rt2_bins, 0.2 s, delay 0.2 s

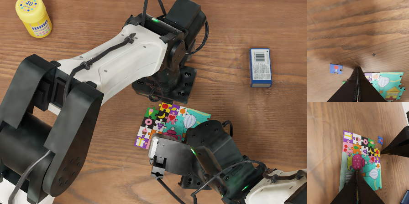R 281 12 15, 55 49 -68, 83 -21 52, 0. L 380 38 16, 9 -5 -99, -27 -96 2, 0. Camera 5 1 850, 39 7 -92, 6 -100 -5

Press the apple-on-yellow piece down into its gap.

0 128 128 128 128 128 127 255 119 130 132 138 146 125 255
